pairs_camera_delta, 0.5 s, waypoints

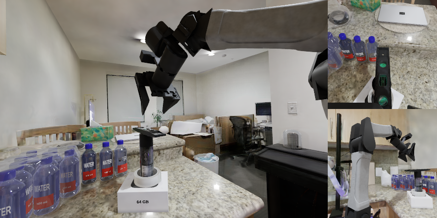R -31 7 417, -40 57 71, 86 -3 51, 74. Camera 323, -3 -100 2

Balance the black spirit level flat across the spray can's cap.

position x=-2 y=+3 z=+1 rotation rx=-0.2 ry=+0.0 rz=-0.2 grip=-1
